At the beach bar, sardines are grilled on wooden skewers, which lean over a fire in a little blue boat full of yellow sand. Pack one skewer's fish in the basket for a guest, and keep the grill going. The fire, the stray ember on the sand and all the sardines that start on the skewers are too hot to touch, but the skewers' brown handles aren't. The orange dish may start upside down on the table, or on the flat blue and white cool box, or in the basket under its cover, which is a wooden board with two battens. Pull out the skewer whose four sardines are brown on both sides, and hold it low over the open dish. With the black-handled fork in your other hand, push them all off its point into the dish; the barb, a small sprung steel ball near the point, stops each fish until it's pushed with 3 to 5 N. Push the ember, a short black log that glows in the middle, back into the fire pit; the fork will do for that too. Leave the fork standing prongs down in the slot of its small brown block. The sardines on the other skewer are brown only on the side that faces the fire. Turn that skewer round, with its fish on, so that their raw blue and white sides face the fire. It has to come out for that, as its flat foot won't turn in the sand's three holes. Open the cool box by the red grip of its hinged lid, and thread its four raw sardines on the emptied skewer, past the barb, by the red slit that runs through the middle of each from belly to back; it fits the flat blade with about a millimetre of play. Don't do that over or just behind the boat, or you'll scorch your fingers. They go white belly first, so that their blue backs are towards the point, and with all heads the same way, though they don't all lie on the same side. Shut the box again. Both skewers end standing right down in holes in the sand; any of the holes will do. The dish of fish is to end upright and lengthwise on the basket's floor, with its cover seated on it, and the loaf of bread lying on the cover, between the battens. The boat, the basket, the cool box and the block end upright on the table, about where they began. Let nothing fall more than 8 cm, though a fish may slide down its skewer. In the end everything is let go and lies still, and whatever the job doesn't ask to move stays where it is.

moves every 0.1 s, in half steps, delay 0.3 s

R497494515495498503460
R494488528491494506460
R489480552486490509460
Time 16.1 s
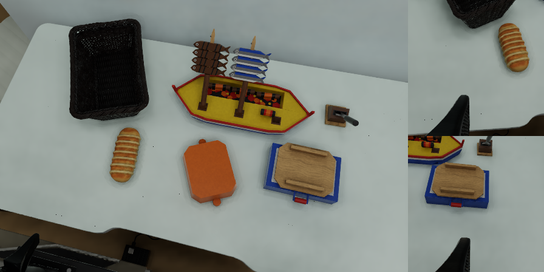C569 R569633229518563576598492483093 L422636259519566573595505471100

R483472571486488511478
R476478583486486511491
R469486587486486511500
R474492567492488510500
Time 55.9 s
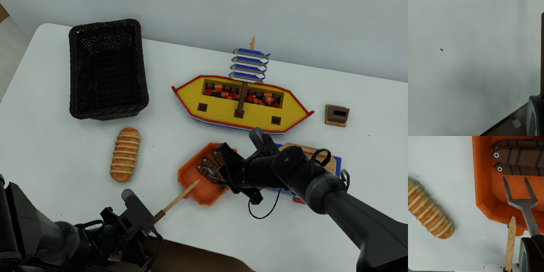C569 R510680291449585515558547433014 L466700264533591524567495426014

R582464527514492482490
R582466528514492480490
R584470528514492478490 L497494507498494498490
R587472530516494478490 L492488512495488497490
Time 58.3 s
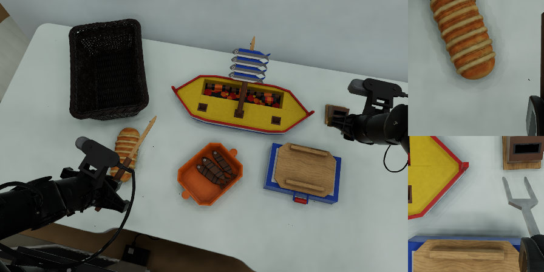C569 R584677317502595532598504481014 L452676286521591536588499453014

R525514521501496494490 L499494504
R520510514 L498496502
R515508513498500498490
R512508516
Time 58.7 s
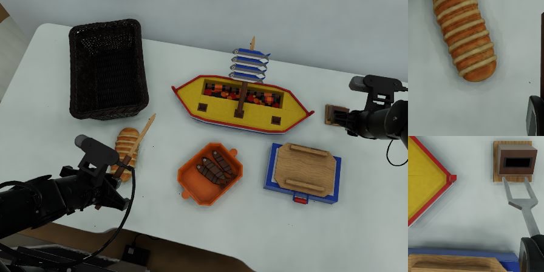C569 R587679321505594532599500484014 L452675287520590538588499453014

R510508516496502499490
R510510518496502499490
R507510515
R504506509
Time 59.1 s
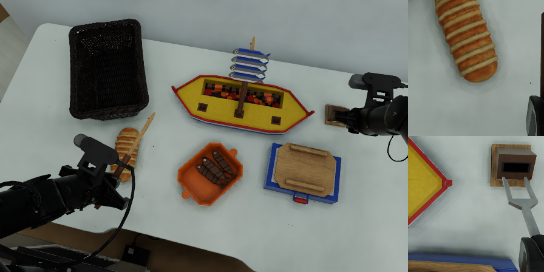C569 R588680323505595531599499485014 L452675287520590538589500454014

R503504505
R503502505
R503502505
R503500505
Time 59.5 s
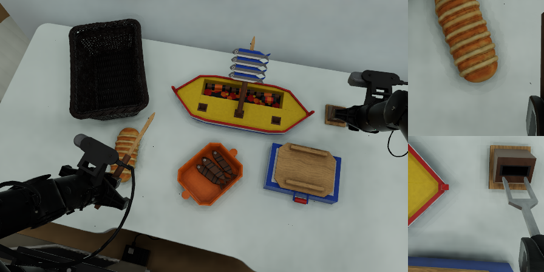C569 R589681324505596529599499485014 L452675287520590538589500454014

R501500506
R501500506
hold
hold
hold
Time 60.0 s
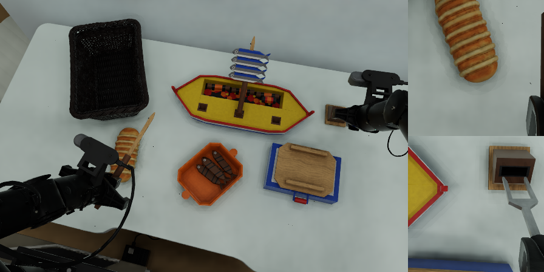C569 R589682324506596529599499484014 L452675287520590538589500454014

hold
R505502503
R508504506500502500490
R507502505
R507500503
R505510505
R505520511
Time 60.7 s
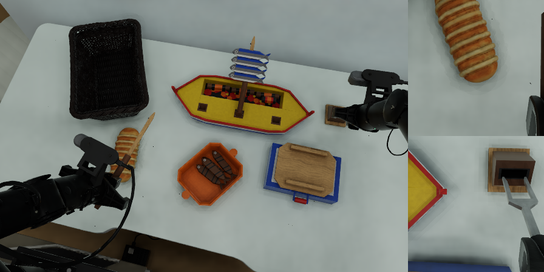C569 R589682325506595529599499484014 L452675287520590538589500454014

R505524513
R505522513496500501490
R503518514
R502510508
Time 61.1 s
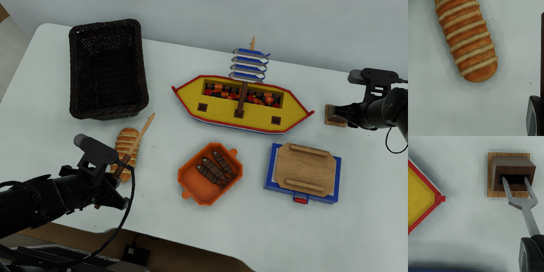C569 R590685327506596529599499484014 L452675287520590538589500454014

R501508506
R499508506
R500510508
R500510510
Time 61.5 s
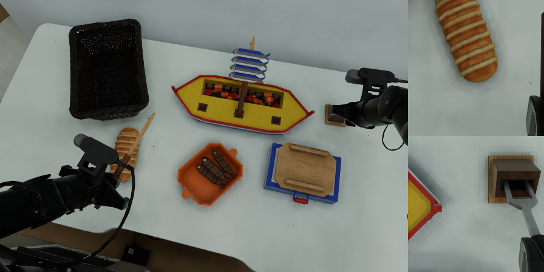C569 R590687329506596528599499484014 L452675287520590538589500454014

R501506506
hold
hold
hold
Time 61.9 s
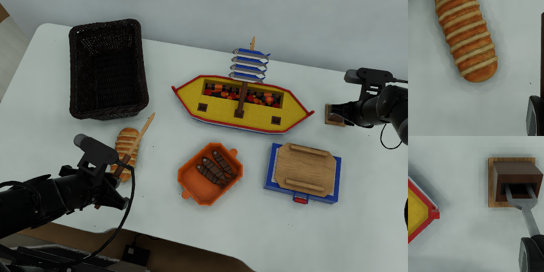C569 R591689330506596527599499484014 L452675287520590538589500454014

hold
R500498500498500500521
R500498500500500500521
R500498500500500500515
R499502496
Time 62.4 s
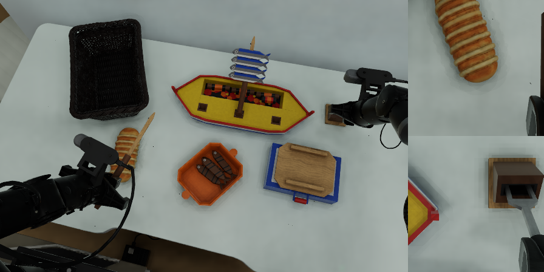C569 R591689330505596527599499484018 L452675287520590538589500454014

R499502496
R499502496
hold
R496486484
R496470472
R496456466
R496446466
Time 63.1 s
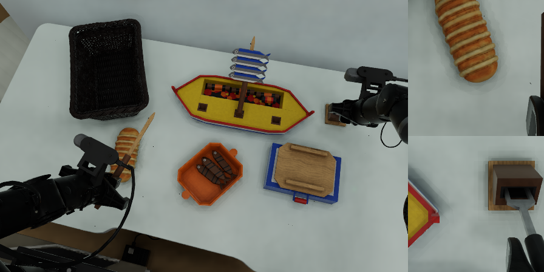C569 R591689330505596527599499484033 L452675287520590538589500454014

R485446454500492498500
R475450442495482495500
R466460432490470492500
R461466427490462490500
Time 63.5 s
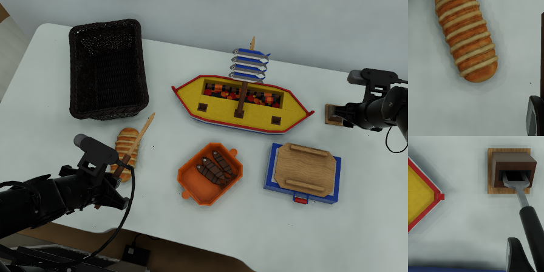C569 R589680323506596527599499485033 L452675287520590538589500454014

R467478446492468492500
R467488452492466492500
R467496454490462492500
R463506455488454491500
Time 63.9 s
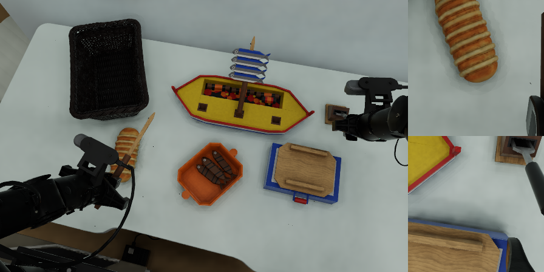C569 R584675313505597524600494502033 L452675287520590538589500454014

R463512461488452491500
R464520469488450491500
R468524475488450491500
R469528480488450491500
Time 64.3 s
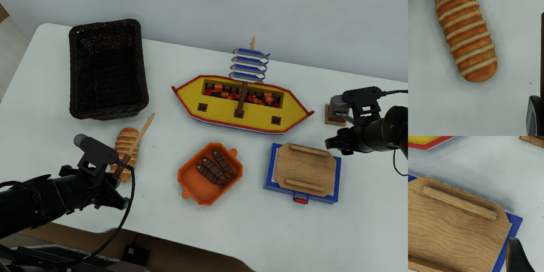C569 R579676307504598520597491522033 L452675287520590538589500454014

R469534482488452492500
R471542480486452493500
R470546478484452493500
R470544476484450493500
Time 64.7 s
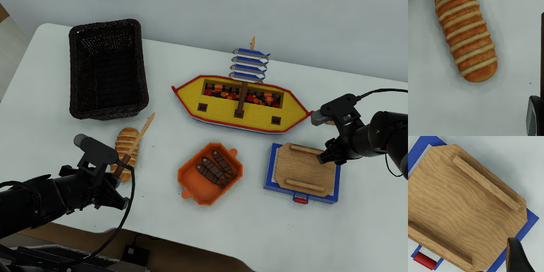C569 R573679304504599516586488550033 L452675287520590538589500454014

R470542474486450493500
R471538470487450495500
R472536467485450495500
R474532465487450495500
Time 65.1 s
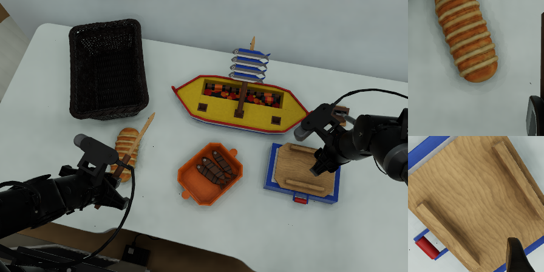C569 R569684302504599511571489569033 L452675287520590538589500454014

R475528463487452495500
R482522467489466496500
R485518471489470498500
R486516473491474498500
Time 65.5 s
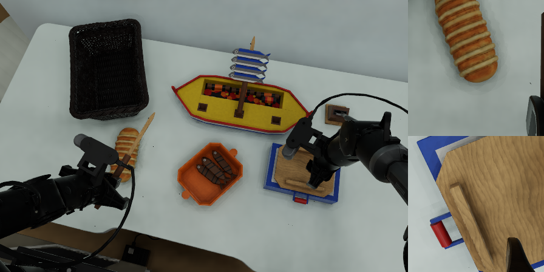C569 R565688297504600506550493586033 L452675287520590538589500454014

R488514472491474498500
R488512474492476500500
R490510476492478500500
R491508477494480499500
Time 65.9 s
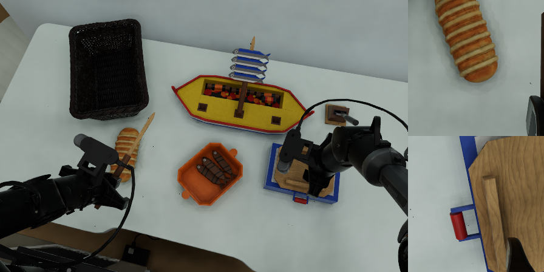C569 R563690294505600503535496593033 L452675287520590538589500454014

R489506478494480499500
R489506480494482499500
R493502487496488499500
R496500491498494500500
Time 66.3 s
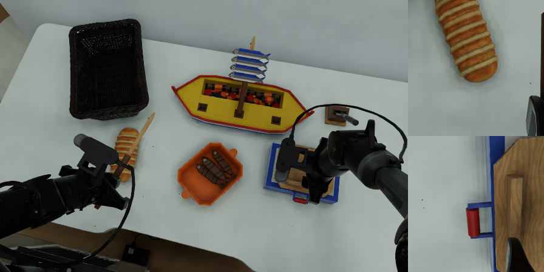C569 R562691291505600501527498596033 L452675287520590538589500454014

R498500490
R498500492
R499500494
R499498496
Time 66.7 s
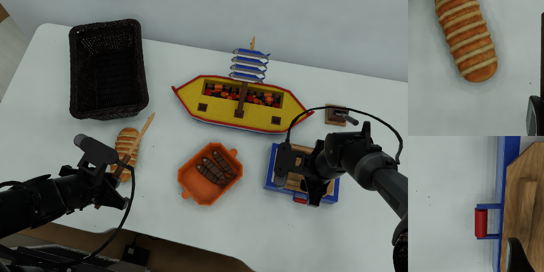C569 R561692290505600500523499597033 L452675287520590538589500454014

R499498496
hold
hold
hold
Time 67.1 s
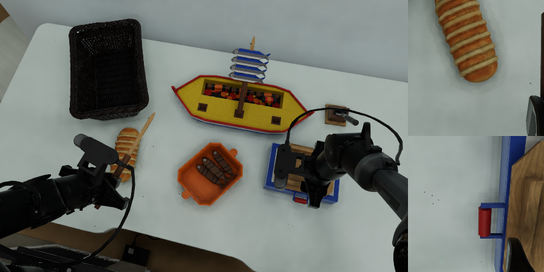C569 R561692290505600500522499598033 L452675287520590538589500454014

hold
R502516500
R502530500
R502546500
R503560497498500498500
R502546498
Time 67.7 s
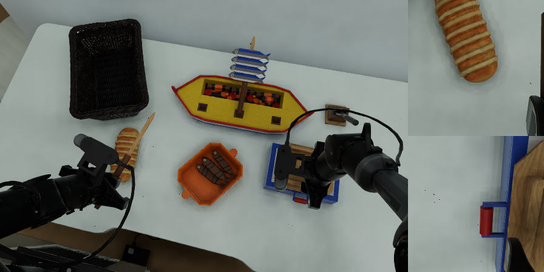C569 R561692289505600500521499598033 L452675287520590538589500454014

R502528500
R502510502500502500467
R502502502500502500467
R500502502500502500482
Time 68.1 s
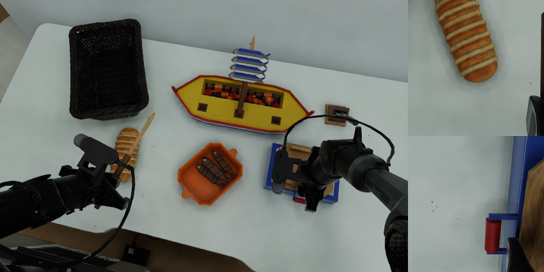C569 R561698289505600499521500598026 L452675287520590538589500454014

R500502502500500500491
R497478503500500500491
R495452503502498500491
R470450505502484500491
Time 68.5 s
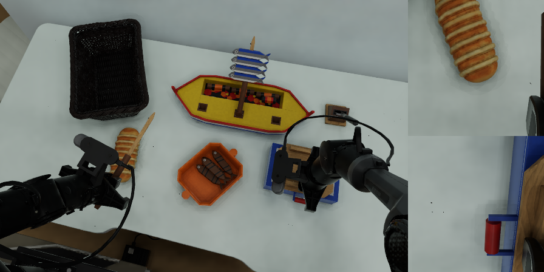C569 R561698289505600499521500598009 L452675287520590538589500454014

R448460506502472500491
R426478507502460500491
R418486508502456500491
R416490511502454500491
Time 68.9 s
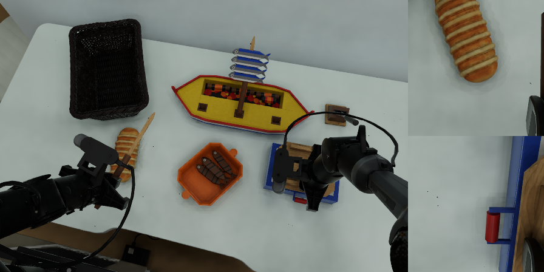C569 R558693288505600499515500599009 L452675287520590538589500454014

R416490511502452500491
R418494508502452500491
R417498506500452500491
R419502506500454498491
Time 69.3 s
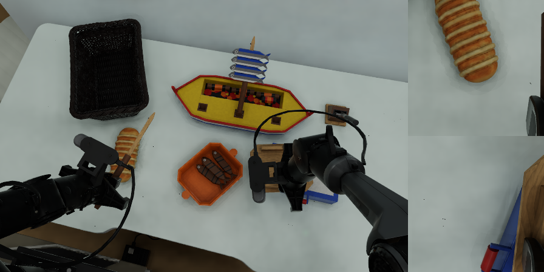C569 R544691289504600501489500599009 L452675287520590538589500454014

R417502505500454498491
R417502505500454498491
R421502506500454498491
R446502506500468498491
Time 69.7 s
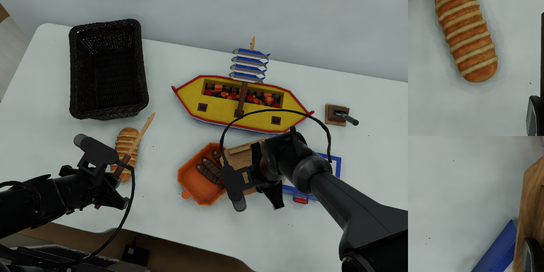C569 R530690289504600502463499593009 L452675287520590538589500454014

R454504506500472498491
R458504505500474498491
R459506507502474498491
R464504506502480498491
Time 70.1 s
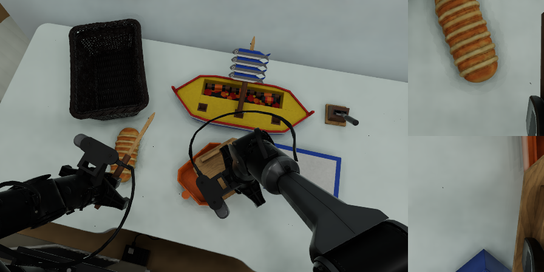C569 R519690289503600503444499583009 L452675287520590538589500454014

R477512509500486500491
R491516512500492500491
R495520513
R495520515502496500491
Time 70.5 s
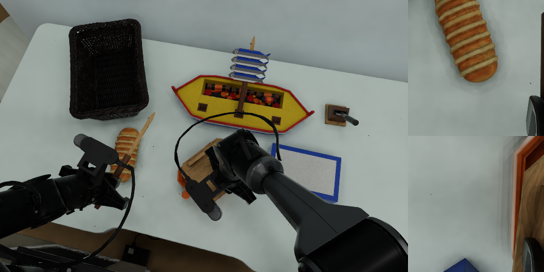C569 R513691290503600504435499576009 L452675287520590538589500454014

R494518518
R494516520
R494514520502496502491
R494510520
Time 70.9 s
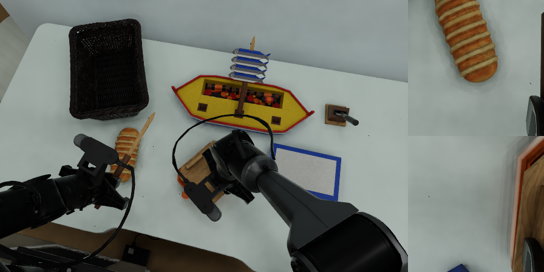C569 R513694289504600502433501574009 L452675287520590538589500454014

R496506517
R497502515
R497502515
R497502515
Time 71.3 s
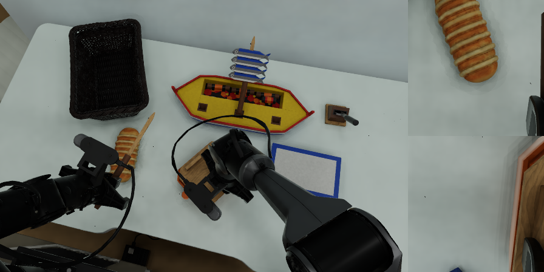C569 R513696290504600502431502573009 L452675287520590538589500454014

R497502515
R499502513
R500502508
hold
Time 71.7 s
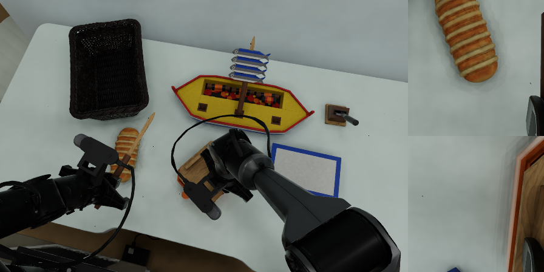C569 R512696291504600502431501573009 L452675287520590538589500454014

hold
hold
hold
R497502495
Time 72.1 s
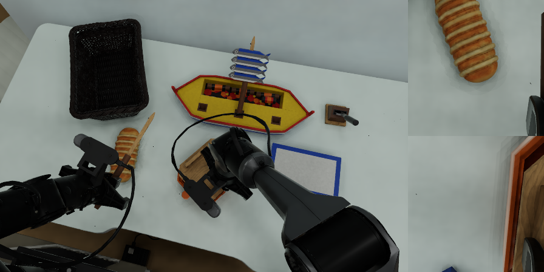C569 R512696292503600503432500573009 L452675287520590538589500454014

R493506489
R493510485
R494510483500500498491
R496508482
R496506484
R499508486
R501512487
